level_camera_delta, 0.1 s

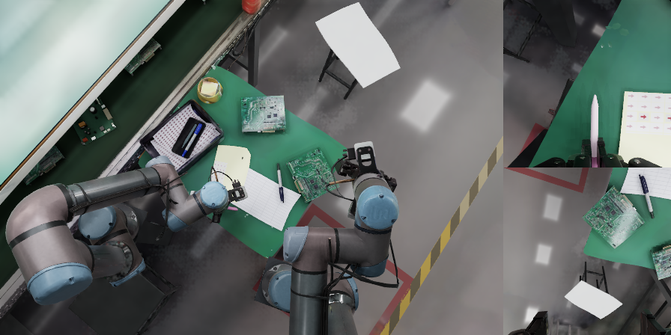R 304 1045 224, 17 87 46, -93 0 35, 88. L -103 1429 164, -1 100 0, 16 0 99, 8. Camera 1467, 1 98 21, 100 -1 0

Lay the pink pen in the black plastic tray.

L501475500500500500492
